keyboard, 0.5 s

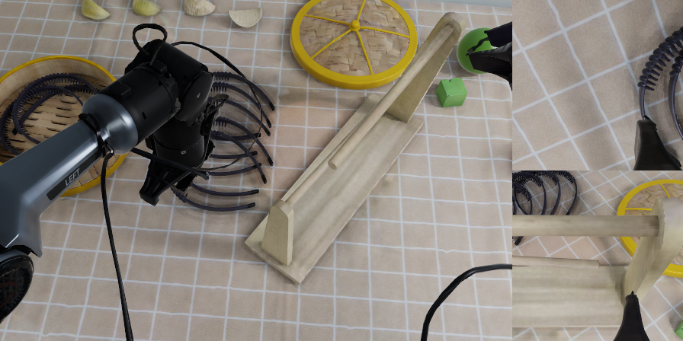R 283 534 486, -61 63 49, 62 0 78, 42. L -95 661 377, -5 100 7, 49 -3 87, 22. Camera 753, 0 86 50, 100 0 0

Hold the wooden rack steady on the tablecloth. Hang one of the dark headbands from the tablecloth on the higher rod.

R> a24 f19 w18 x14 L> a3 f53 w1 x1
